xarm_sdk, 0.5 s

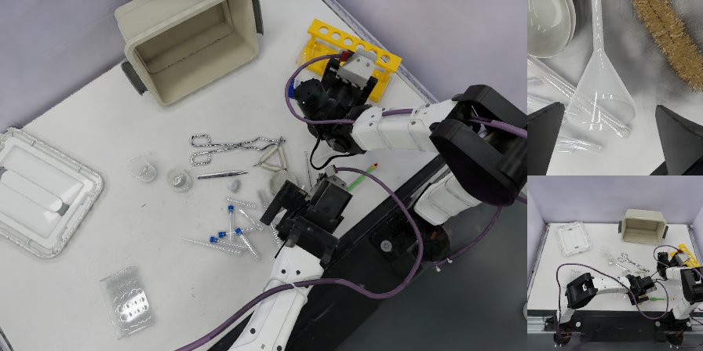R 338 -408 91, 36 -92 -18, 93 36 0, 54. L 174 -82 36, 28 -20 -94, -92 -33 -21, 85. Camera 149 5 791, 19 -15 -97, -64 -77 -1
right.set_servo_cartesian([338.1, -407.6, 90.7, -180.0, 79.5, 111.4])
right.set_gripper_position(490)
left.set_servo_cartesian([173.9, -81.9, 36.0, -167.4, -16.0, -74.0])
left.set_gripper_position(771)

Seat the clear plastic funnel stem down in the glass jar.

right.set_servo_cartesian([338.1, -407.7, 90.7, -180.0, 79.5, 111.3])
right.set_gripper_position(499)
left.set_servo_cartesian([177.6, -79.0, 30.9, -167.4, -15.3, -73.4])
left.set_gripper_position(428)
